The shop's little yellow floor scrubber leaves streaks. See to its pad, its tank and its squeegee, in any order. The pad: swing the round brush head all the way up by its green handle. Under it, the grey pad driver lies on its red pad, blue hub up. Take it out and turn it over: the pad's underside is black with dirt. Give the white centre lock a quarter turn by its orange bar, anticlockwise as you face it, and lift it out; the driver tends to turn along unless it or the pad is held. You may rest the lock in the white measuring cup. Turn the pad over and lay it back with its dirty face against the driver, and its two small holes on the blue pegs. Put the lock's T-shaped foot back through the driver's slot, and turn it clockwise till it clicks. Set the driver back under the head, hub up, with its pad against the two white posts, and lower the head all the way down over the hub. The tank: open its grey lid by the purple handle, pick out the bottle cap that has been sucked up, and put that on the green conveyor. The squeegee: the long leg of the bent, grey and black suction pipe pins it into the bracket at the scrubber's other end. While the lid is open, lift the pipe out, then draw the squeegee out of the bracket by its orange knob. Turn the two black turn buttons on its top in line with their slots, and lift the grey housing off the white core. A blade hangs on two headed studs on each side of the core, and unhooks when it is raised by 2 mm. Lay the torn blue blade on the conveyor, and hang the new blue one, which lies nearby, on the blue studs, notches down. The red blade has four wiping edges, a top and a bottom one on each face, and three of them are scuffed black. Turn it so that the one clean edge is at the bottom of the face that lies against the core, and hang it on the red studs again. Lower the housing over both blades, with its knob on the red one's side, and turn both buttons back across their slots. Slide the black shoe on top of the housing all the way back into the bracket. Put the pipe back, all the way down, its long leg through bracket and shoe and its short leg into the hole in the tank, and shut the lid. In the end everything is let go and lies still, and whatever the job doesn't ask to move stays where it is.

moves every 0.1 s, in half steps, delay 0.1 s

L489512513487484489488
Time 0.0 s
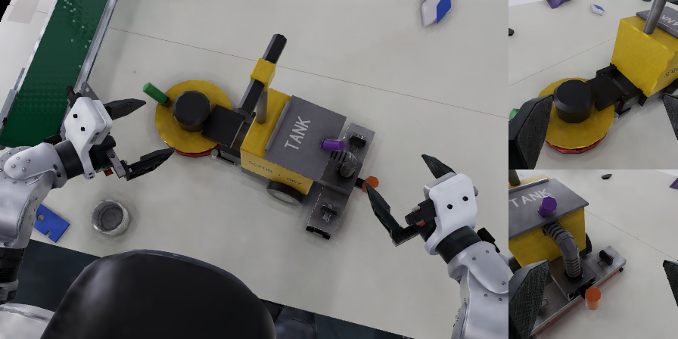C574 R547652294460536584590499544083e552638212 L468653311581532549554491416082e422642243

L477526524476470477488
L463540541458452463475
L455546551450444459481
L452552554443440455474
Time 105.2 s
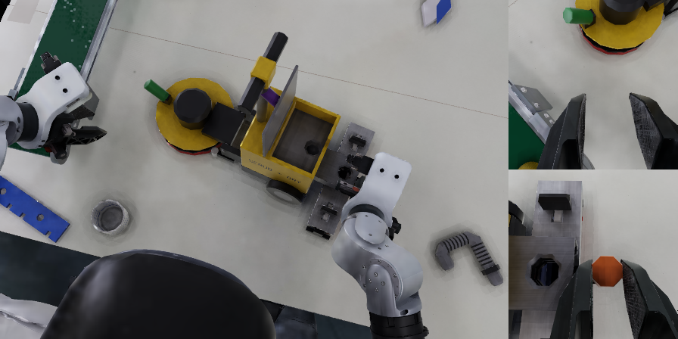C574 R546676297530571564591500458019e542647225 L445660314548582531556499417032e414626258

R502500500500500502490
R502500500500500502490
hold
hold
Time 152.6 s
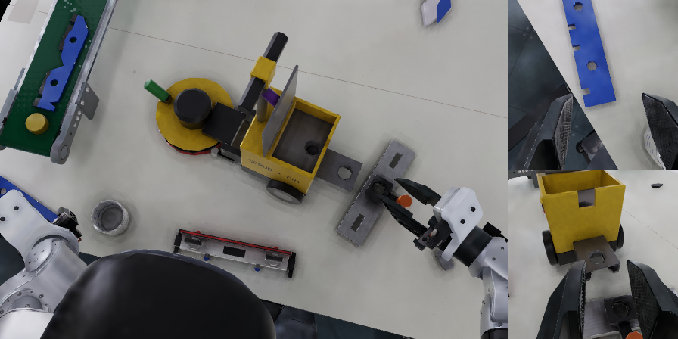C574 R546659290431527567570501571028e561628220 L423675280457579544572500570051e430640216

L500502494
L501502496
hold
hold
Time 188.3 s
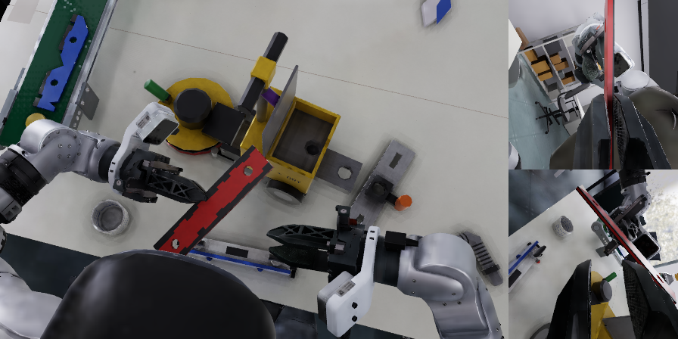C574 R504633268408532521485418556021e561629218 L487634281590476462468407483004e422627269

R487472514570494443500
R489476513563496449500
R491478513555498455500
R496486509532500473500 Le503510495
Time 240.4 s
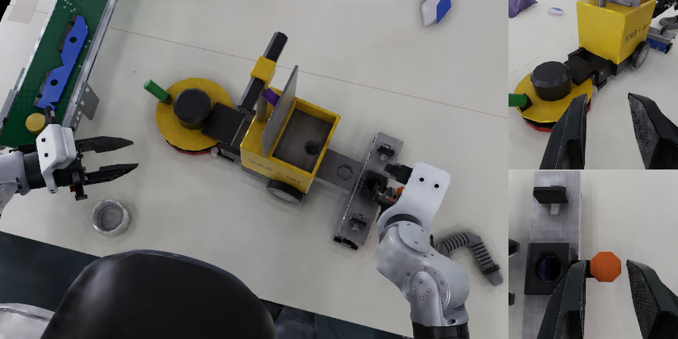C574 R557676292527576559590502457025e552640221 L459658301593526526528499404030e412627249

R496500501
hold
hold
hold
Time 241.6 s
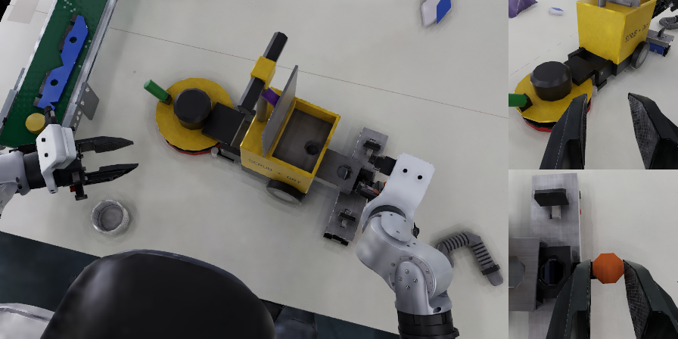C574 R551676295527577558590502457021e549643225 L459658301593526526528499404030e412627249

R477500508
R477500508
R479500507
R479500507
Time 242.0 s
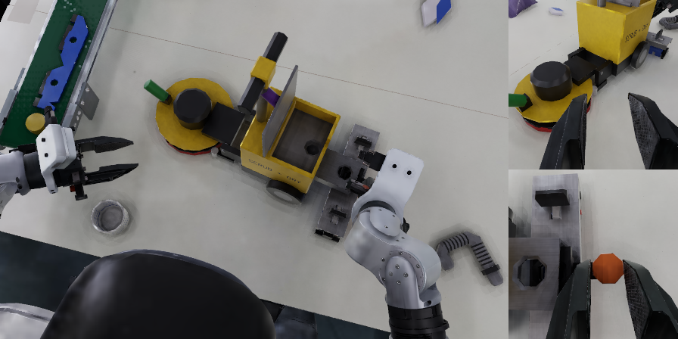C574 R547676296526577559590502457021e547644227 L459658301593526526528499404030e412627249

R485500506
R488502503
R494502501
R494502501
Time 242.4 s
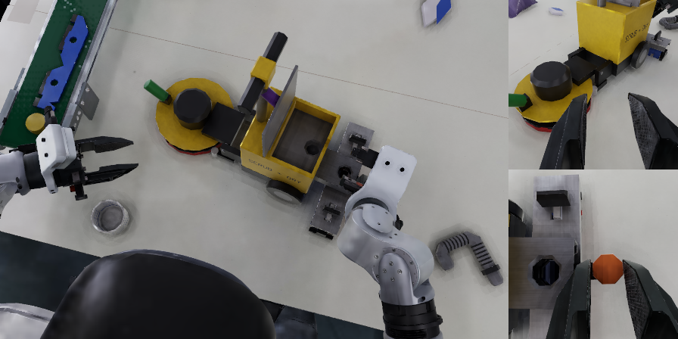C574 R546676297526577559590502457021e546644228 L459658301593526526528499404030e412627249

R496502501
R496502501
hold
hold
R498500500500500500505
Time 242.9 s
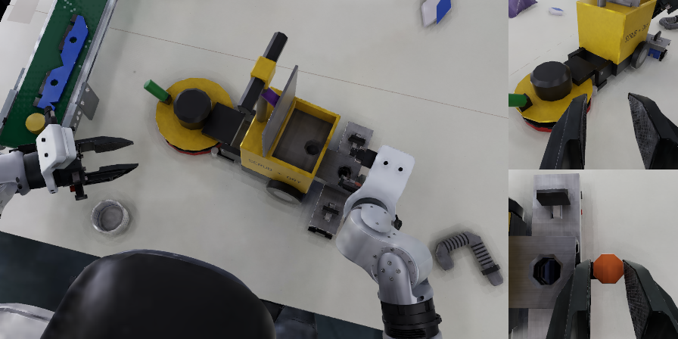C574 R545676297526577559590501457021e546644228 L459658301593526526528499404030e412627249

R498500500500500502505
hold
hold
hold
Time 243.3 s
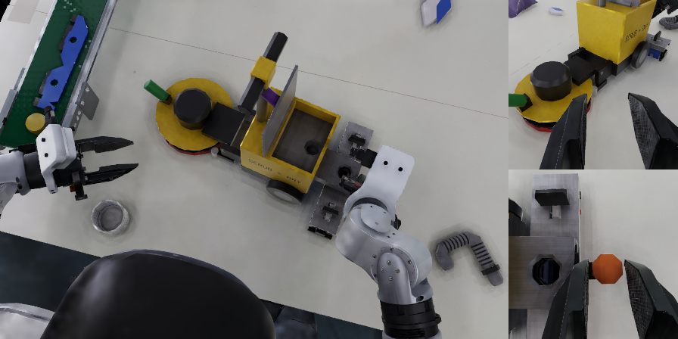C574 R546676297527577558590501457025e546644228 L459658301593526526528499404030e412627249

hold
R492484485
R489466472
R508466450490486502500
R535478437480474503500
R575498429462456506500
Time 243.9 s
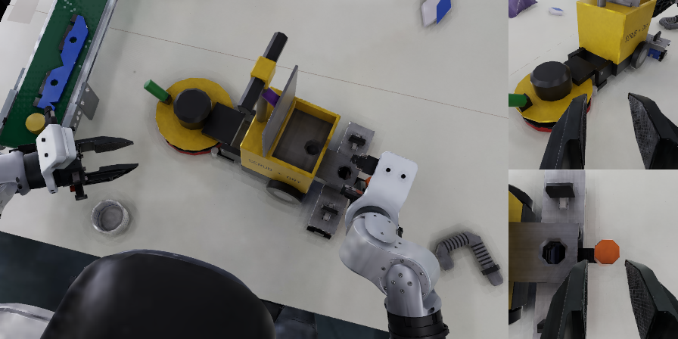C574 R547672290521580557593501464026e551640226 L459658301593526526528499404030e412627249

R594508432454446512500
R620516444443444512500
R633520455440446509500
R650524447436448494505
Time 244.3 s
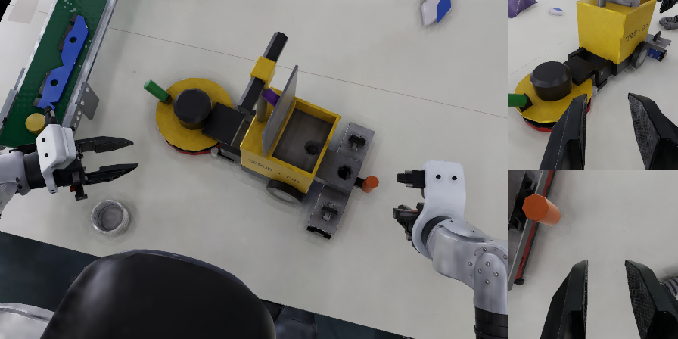C574 R562671284494593537600506501026e563624228 L459658301593526526528499404030e412627249

R657524437438446483505
R644526418444450473500
R630514413453456469500
R583506437472474478500
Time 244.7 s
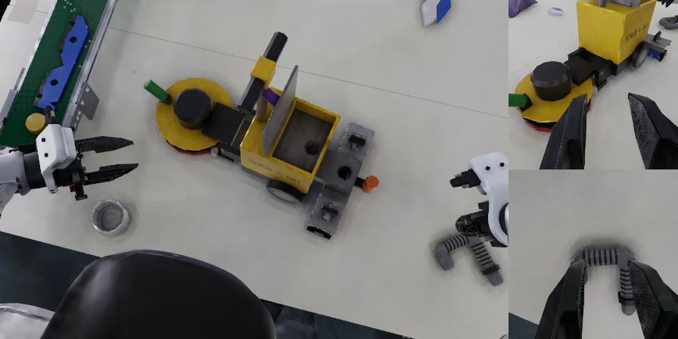C574 R581674277494599510596503528030e565612237 L459658301593526526528499404030e412627249

R555496472490490484500
R530492490499502490500
R526492495502504491500
R523492494500506492500
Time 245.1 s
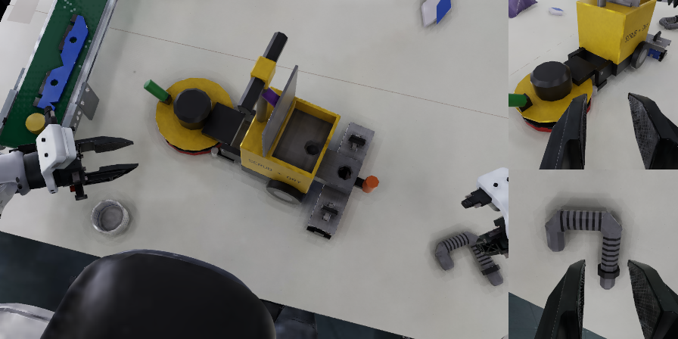C574 R586675272498600501593502538030e565612238 L459658301593526526528499404030e412627249

R523492494500506492500
R520494497500506492500
R512496499
R506496500
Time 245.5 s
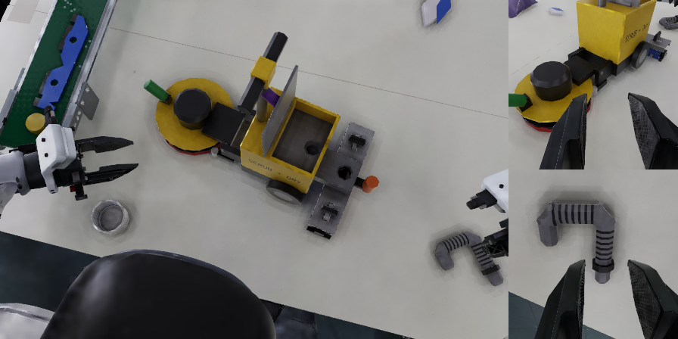C574 R589674271501600501593499536030e565611238 L459658301593526526528499404030e412627249

hold
hold
hold
hold
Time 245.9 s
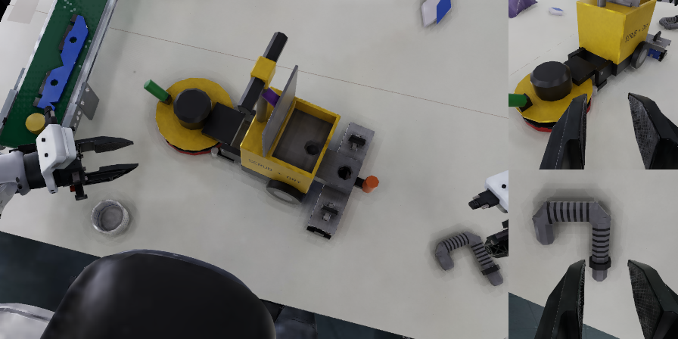C574 R589674271502600500594498535030e565612238 L459658301593526526528499404030e412627249

R499520502500498498500
R499540504497498497500
R499538502
R501536498
R502534493497500497500
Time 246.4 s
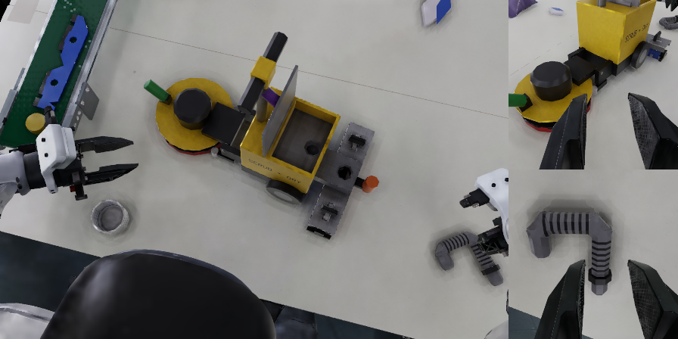C574 R589678272503600500593497536030e564614240 L459658301593526526528499404030e412627249

R497540497
R499532496
R501528496
R503522495
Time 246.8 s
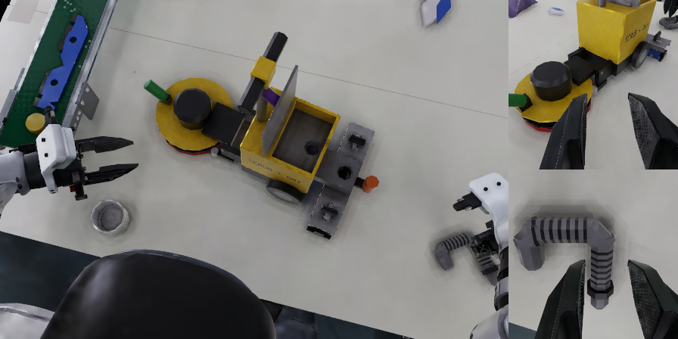C574 R589684272505600499593496536030e562618242 L459658301593526526528499404030e412627249

R501522496
R501522496
R499522494
R500518494
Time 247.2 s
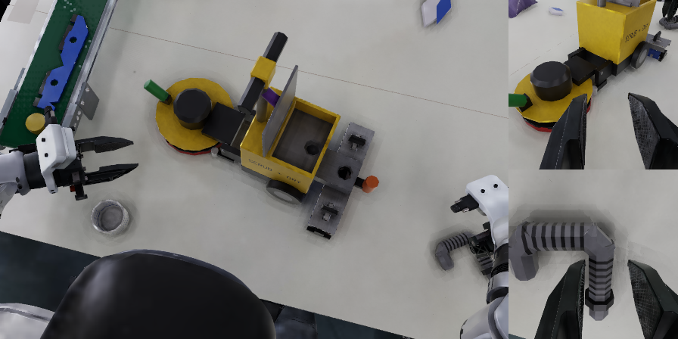C574 R590687272505600500593496536030e561620243 L459658301593526526528499404030e412627249

R499512494
R499508494
R497506495496500501478
R497506495496500501478
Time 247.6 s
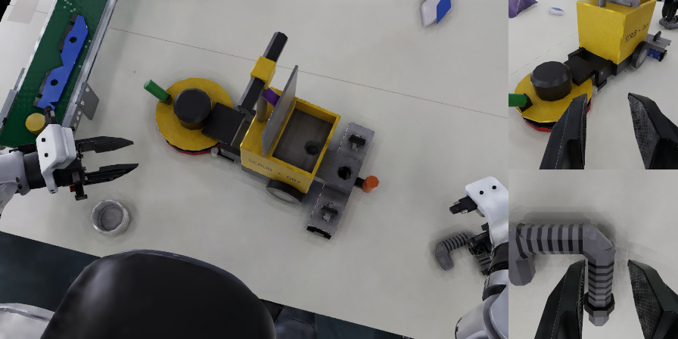C574 R590688272505600500593496536025e561620244 L459658301593526526528499404030e412627249

R499506494496500499488
R497504497498498500491
R497504497498498500491
R497504497498498500491
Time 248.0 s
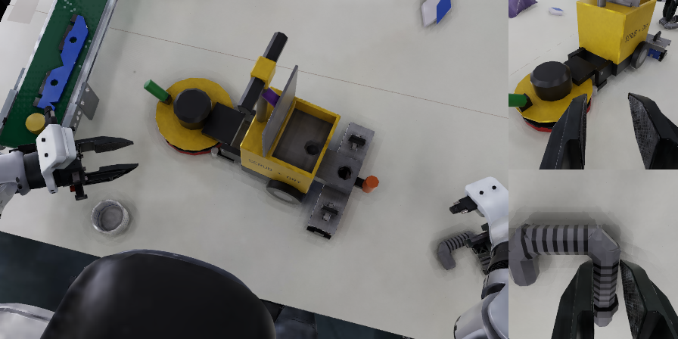C574 R590688272505600499593496536018e560620244 L459658301593526526528499404030e412627249

R499504496
R499504496
R497504497
R497504497
R497504497
R497504497
R498504499
R498504499
R499504496498500500514
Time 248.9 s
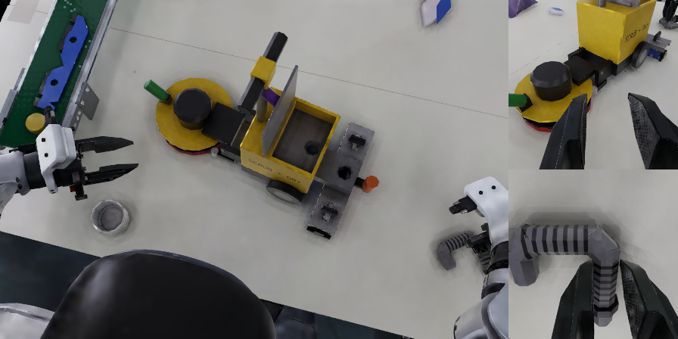C574 R590688272505600499593496536018e560621244 L459658301593526526528499404030e412627249

R497504497498500500506
hold
R502496501
R502496501
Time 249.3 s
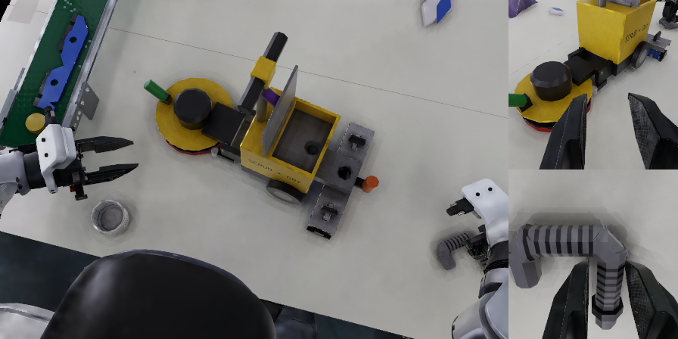C574 R589689271504600498593497536024e560621244 L459658301593526526528499404030e412627249

R502496501
R502496501
R500502502
R500510502
R500510502
R501506504
R499504502502498500484
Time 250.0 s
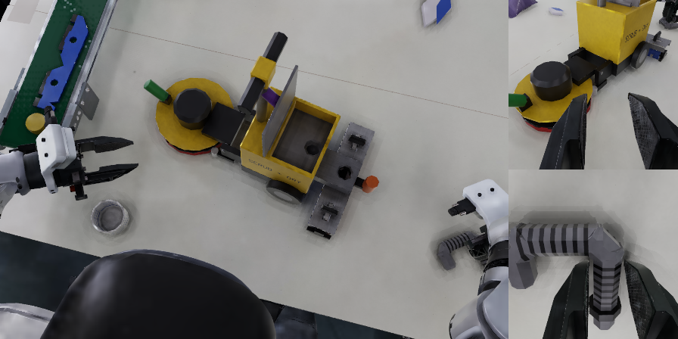C574 R590689271504600498593497535024e560621245 L459658301593526526528499404030e412627249

R497504503500498500484
R494506501500498500491
R494506500500500500491
R494504501500498502491
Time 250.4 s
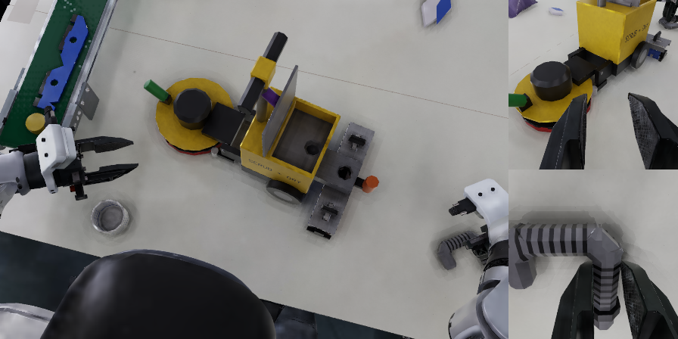C574 R590689271505600498593496536018e560621245 L459658301593526526528499404030e412627249

R496504501
R496506499
R494504500
R494504500
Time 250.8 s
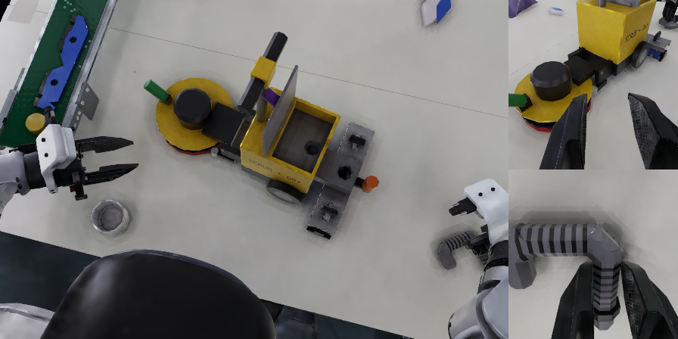C574 R590689271505600498593496536018e560621245 L459658301593526526528499404030e412627249

R496504499
R496504499
R496504499
R496504499
R496504499
R496478499
R494452501500500500490
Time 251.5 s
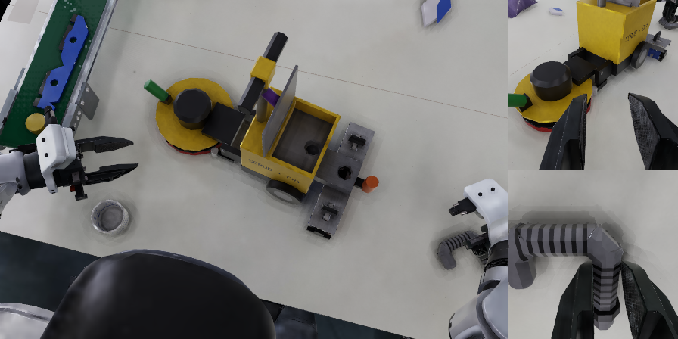C574 R590689271505600498593496537018e561620243 L459658301593526526528499404030e412627249

R470438528521512503490
R454436553544524501490
R427430577567532503490
R416416592580534504490
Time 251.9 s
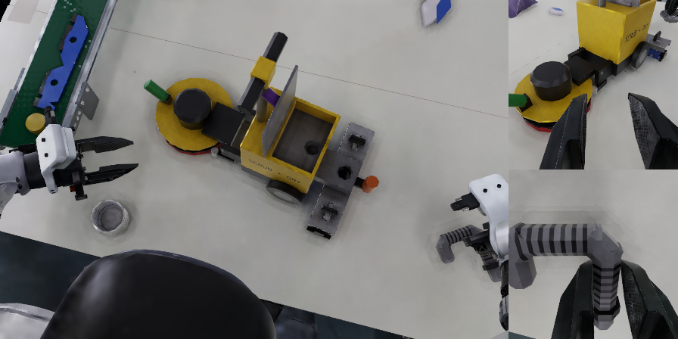C574 R584681275507599515596490524018e564618233 L459658301593526526528499404030e412627249

R414394599591534501490
R418378599597532498490
R418370591600530495490
R420366582599530493490
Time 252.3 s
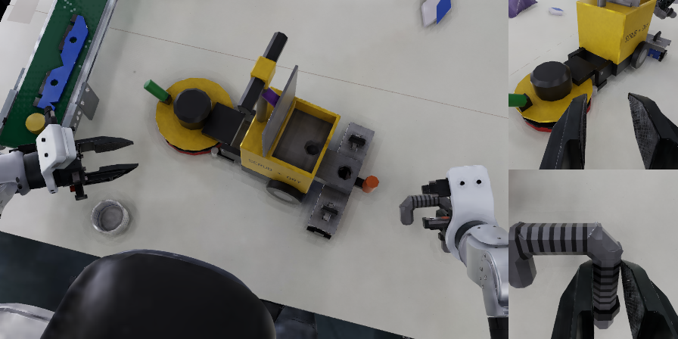C574 R568670287513581557599486498018e562625221 L459658301593526526528499404030e412627249

R423370569600532487490
R419384554595532486490
R411402541593534484490
R400416536593532484490
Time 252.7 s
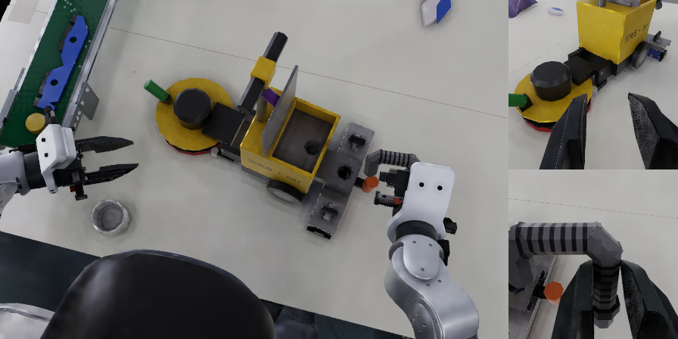C574 R552655297531541586595490471018e550640215 L459658301593526526528499404030e412627249

R402438527581526485490
R406456520571520486490
R438492510545510489490
R460514506527502491490
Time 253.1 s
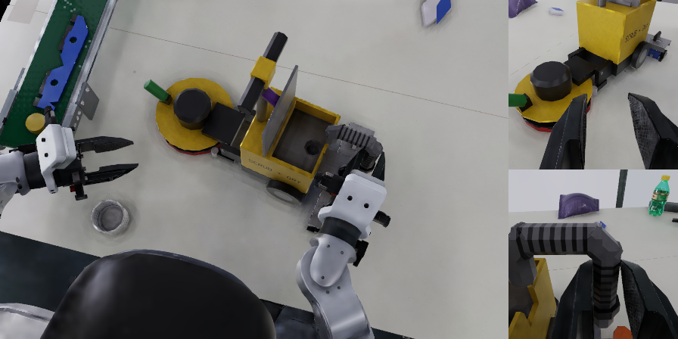C574 R538650302546504589589500454018e535649216 L459658301593526526528499404030e412627249

R482510503513498495490
R488498501508498498490
R490488501506498500490
R490486501506498500490
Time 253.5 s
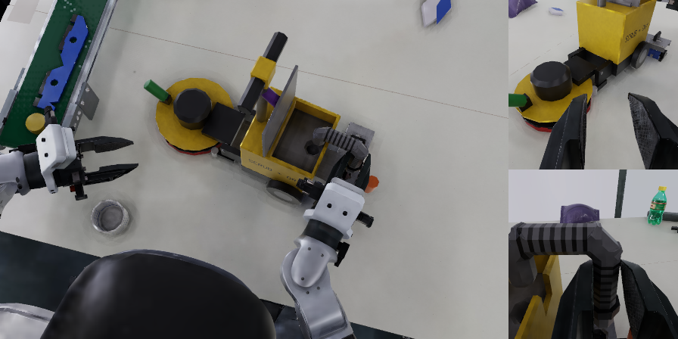C574 R537653302546500589589499454018e533650217 L459658301593526526528499404030e412627249

R492486502
R492486502
R494490501
R494490501
